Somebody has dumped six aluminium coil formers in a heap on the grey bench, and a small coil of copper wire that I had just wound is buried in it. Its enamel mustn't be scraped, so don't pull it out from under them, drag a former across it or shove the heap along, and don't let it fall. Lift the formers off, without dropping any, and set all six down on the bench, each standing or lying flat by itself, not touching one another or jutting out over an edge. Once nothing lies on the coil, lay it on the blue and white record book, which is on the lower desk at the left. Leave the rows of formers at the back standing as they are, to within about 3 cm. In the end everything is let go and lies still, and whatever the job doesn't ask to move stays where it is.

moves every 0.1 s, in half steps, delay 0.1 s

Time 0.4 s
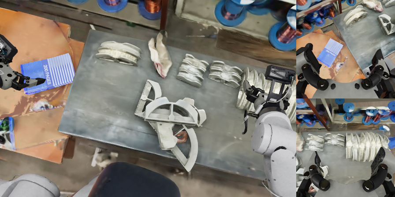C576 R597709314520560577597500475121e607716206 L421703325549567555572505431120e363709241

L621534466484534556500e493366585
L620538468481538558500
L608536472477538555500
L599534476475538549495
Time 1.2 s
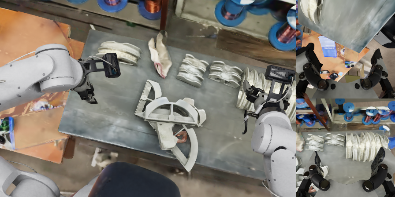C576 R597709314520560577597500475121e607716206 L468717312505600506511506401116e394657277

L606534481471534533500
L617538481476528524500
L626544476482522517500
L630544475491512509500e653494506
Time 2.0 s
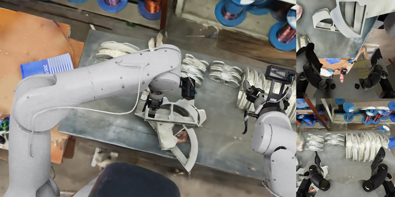C576 R597709314520560577597500475121e607716206 L514732304488599492492491401116e449651284

L589550478e596532473
L553540486e565514474
L522532496
L505516502
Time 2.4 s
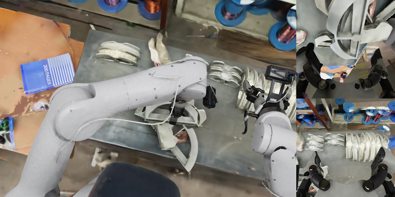C576 R597709314520560577597500475121e607716206 L527740301488599491492490401116e463656281

L502508499
hold
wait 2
L500510500
L499516498
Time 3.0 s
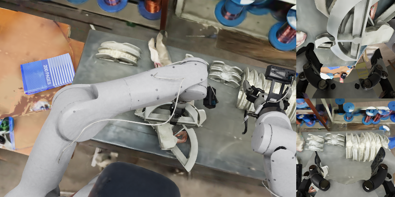C576 R597709314520560577597500475121e607716206 L527742301488599491492490401116e464657281

L496532495
L495544494497500499500
L494550492e510506498
L493548494e511506495
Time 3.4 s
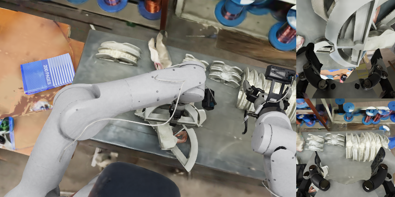C576 R597709314520560577597500475121e607716206 L527749300490599490492489401116e465659281

L492532497
L495520498
L496510497500500500460
L498506496500500500460
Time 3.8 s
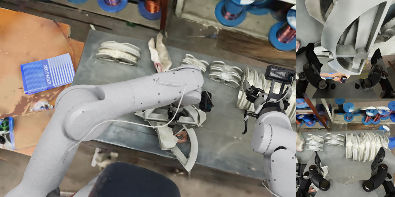C576 R597709314520560577597500475121e607716206 L526754300489599490492490401104e466660281

L499502498501500502460
L497500499501500502460
L497500499500500500460
L499500498500500500460
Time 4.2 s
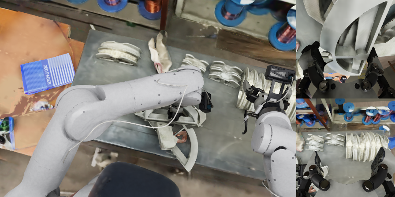C576 R597709314520560577597500475121e607716206 L526754300489599491493490401099e466660281

L500494500
L500486500
L500472500
L503458501
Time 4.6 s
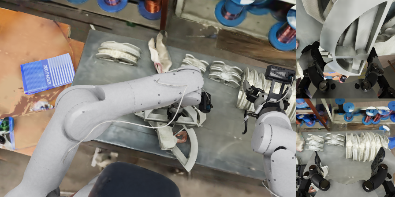C576 R597709314520560577597500475121e607716206 L525752299488599491492490401099e466659281

L504462503
L505472502
L504484500
L505488502
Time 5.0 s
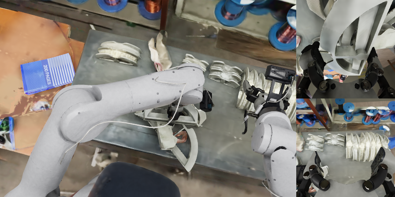C576 R597709314520560577597500475121e607716206 L525747300488599491492490401099e465657280

L504492503
L503492501
L504494500
L504494500
L503496501
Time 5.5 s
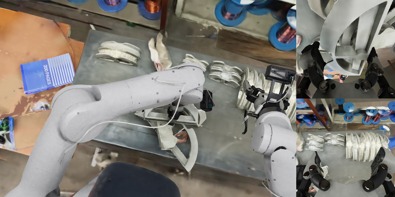C576 R597709314520560577597500475121e607716206 L525747300488599491492490401099e465656280

L503496501
hold
hold
hold
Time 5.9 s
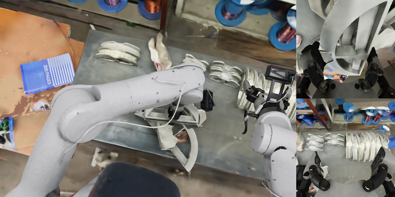C576 R597709314520560577597500475121e607716206 L526746300489599491492490401099e464655280

hold
L496490500
L493478499
L459474497501502497490
L430474491501504497490
L394486490504506498490e408432492
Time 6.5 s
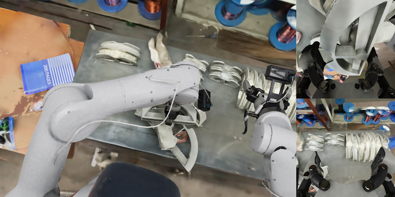C576 R597709314520560577597500475121e607716206 L519742299490599491491490401099e456650280

L377500487505508496490e394436490
L363514485505508496490
L366522483504508494490
L370536481504508494490
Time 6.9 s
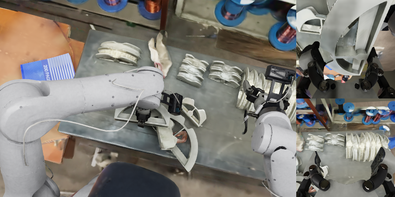C576 R597709314520560577597500475121e607716206 L494744297495600495485495401099e434641278

L374546481505508496490
L380560479503508496490
L389570479502508495490e391538507
L412576482502506495490e415548516
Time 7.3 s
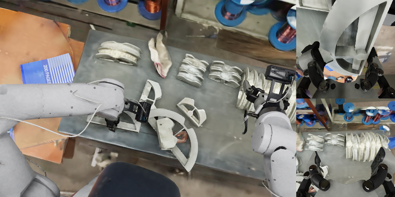C576 R597709314520560577597500475121e607716206 L470755295499600501478501402099e414642278

L435580480
L459568484497502499490
L476558487
L491540491
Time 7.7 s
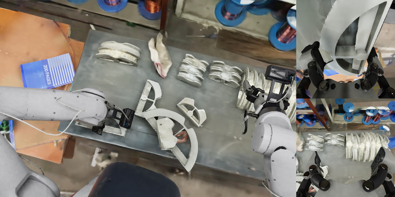C576 R597709314520560577597500475121e607716206 L461768293502600502477502403099e406649281

L494530492
L498520496
L497516495
L498510496
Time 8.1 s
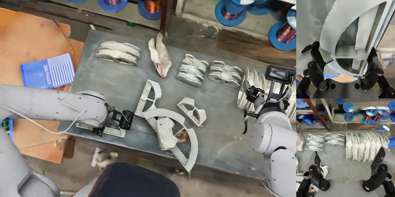C576 R597709314520560577597500475121e607716206 L461772293501600501477501403099e407651283

L496508497
L496508495
L496508495
L496508495
L496508495
L496508495
L496508495
L496508495500500500515
L496508495500502500515
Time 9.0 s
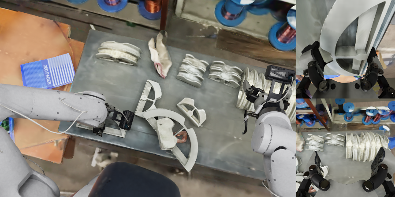C576 R597709314520560577597500475121e607716206 L461772293502600502477502403099e407651283

L495506494498502501513
L496504491
L497504495
L498502496
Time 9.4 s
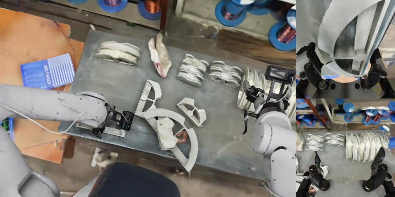C576 R597709314520560577597500475121e607716206 L461773292501600501476501403113e407651283

hold
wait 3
L500486500
L500472500
L524448500500478500500
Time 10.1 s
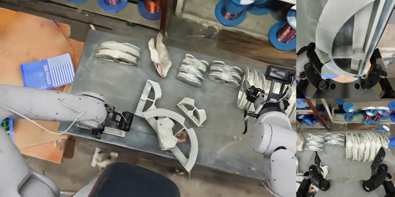C576 R597709314520560577597500475121e607716206 L460770292501600500476500403113e407650283

L547430496497456499500
L571432496496440497490
L583442494495428498490
L583454490494426501483
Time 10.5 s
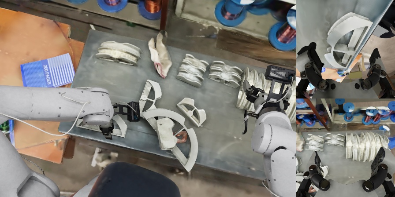C576 R597709314520560577597500475121e607716206 L473758289502600497520496402104e410646281

L580460487492426502488e538504515
L576466484492426502483e535512519
L578468483491424500489
L579470485489426501484
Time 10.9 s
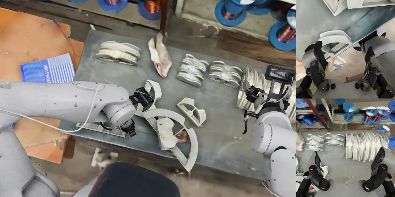C576 R597709314520560577597500475121e607716206 L489750287504600493571492430084e419646283

L579470485490426502489
L581472484491428504493
L582472482488430503500e561500502
L578478483490440502500e571478482
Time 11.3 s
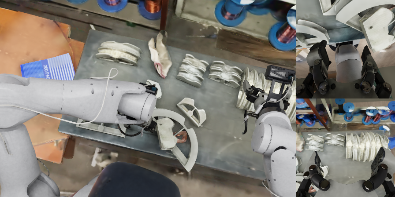C576 R597709314520560577597500475121e607716206 L505745283506599487597491479074e429647285

L573480490494448505500
L563490493495458504500
L556500492497466504500e581464451
L537510494499478503500e569466450
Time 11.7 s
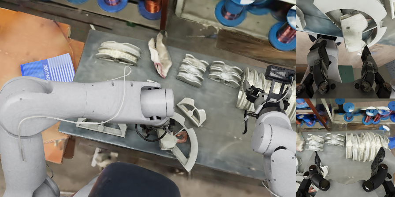C576 R597709314520560577597500475121e607716206 L518743280508598483599494512074e442643280

L517514503502488504500
L506508504501494502500
L504502503e512494488
Le508494489
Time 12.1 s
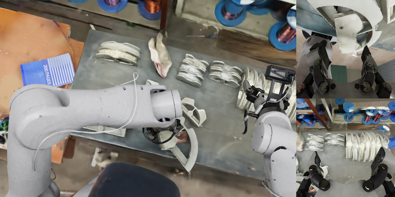C576 R597709314520560577597500475121e607716206 L520745280508598484598495517074e449640275

hold
hold
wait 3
L504506498
L504512500
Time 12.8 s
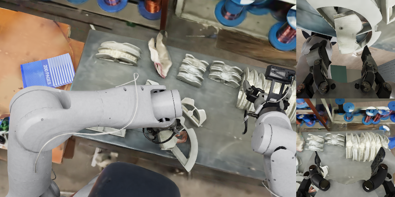C576 R597709314520560577597500475121e607716206 L521745280508599485598495517074e451640274

L504530500501498502500e535498479
L506546499e546500476
L500548500
L500544500
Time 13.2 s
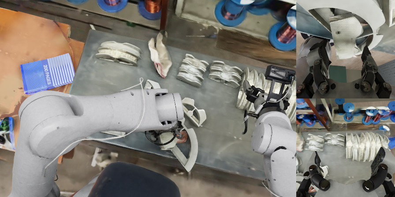C576 R597709314520560577597500475121e607716206 L522752280508599485598495518074e456640272

L498534496
L498524496e520504491
L500512500502500499460e516496486
L497504504503500501460
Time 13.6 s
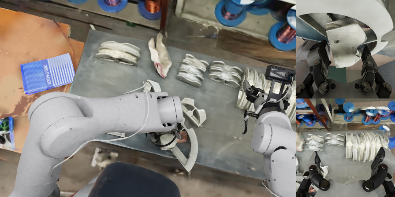C576 R597709314520560577597500475121e607716206 L522757279508599486598495518057e460642271

L499500503501498502460
L498500501500500500460
L498500501500500500460
L498502501500500500460
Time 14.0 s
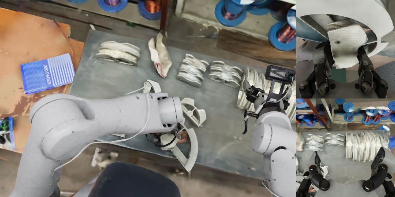C576 R597709314520560577597500475121e607716206 L522757279508599486598495518054e460641270

L500492500
L500484500
L503464501
L504448500
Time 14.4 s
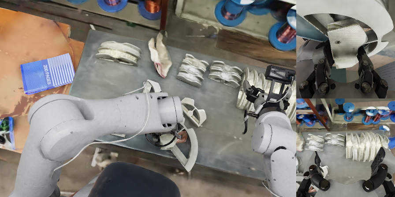C576 R597709314520560577597500475121e607716206 L522753279507599485598496518054e459639268

L505452502e493472470
L505466502e501478469
L502482504
L502492504
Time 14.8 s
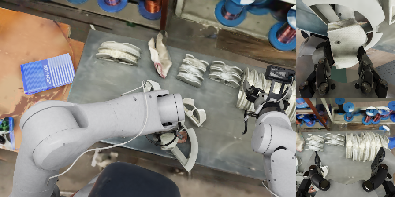C576 R597709314520560577597500475121e607716206 L522748279507599486598495518054e458636265

hold
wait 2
L499488503
L496478506502502499490
L474470530503506496490
